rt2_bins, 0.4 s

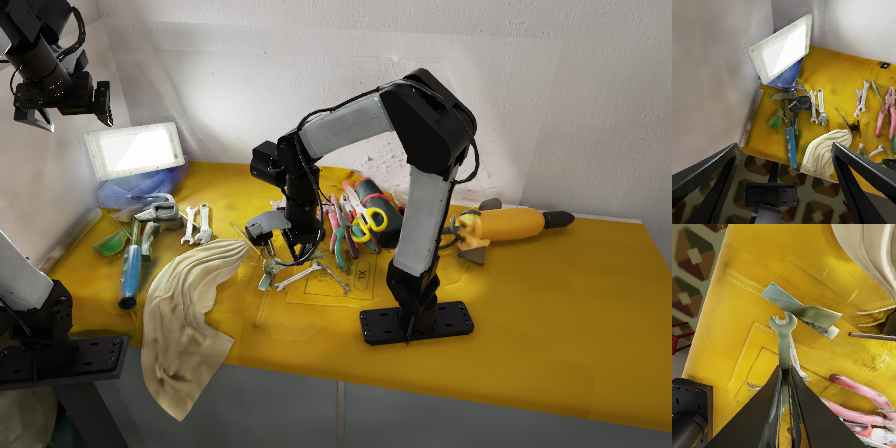R 146 -109 62, -8 11 -99, 96 26 -5, 10. L 277 257 311, 47 -1 -88, 1 -100 1, 98. Camera -552 -95 696, 78 -10 -62, -13 -99 0

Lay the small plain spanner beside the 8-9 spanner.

0 108 124 105 127 128 145 255 128 128 128 128 128 128 0
